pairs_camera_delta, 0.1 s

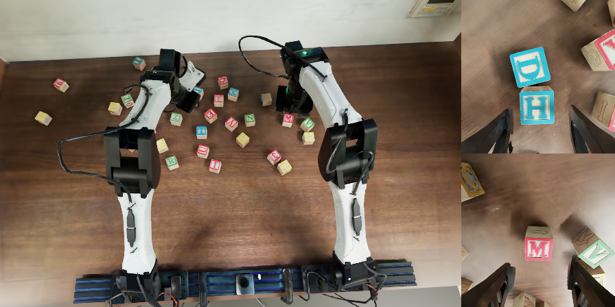R 184 -124 948, 2 38 93, 98 16 -8, 52. L -129 -168 1001, 23 3 97, 84 49 -21, 52. Camera 908, -1 -36 -93

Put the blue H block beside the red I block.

R: grip=-1 | L: position x=-1 y=-2 z=+5 rotation rx=+0.2 ry=-0.6 rz=-0.7 grip=-1
